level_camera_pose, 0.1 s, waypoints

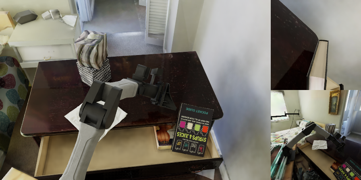R 156 799 623, 93 35 -6, 22 -70 -68, 54. Camera 860, 0 74 67, 100 0 0
R539700406593535494522430432054

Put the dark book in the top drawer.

R542700406594535495522432430055
